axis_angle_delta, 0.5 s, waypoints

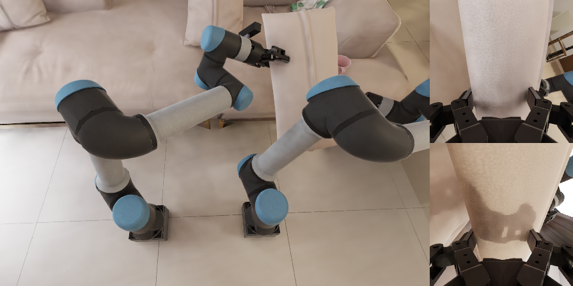R 400 -526 462, 48 88 2, -58 30 76, 68. L 470 -301 549, 13 -87 -48, -46 -48 75, 68. Camera -171 -48 1140, 47 -1 -88, -4 -100 -1

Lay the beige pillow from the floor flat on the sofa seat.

right position: 9.2 2.6 2.1; rotation: -0.11 0.96 -0.24 26.0; gripper: 2.8
left position: 13.6 1.7 -3.4; rotation: -0.11 0.96 -0.25 26.8; gripper: 3.0
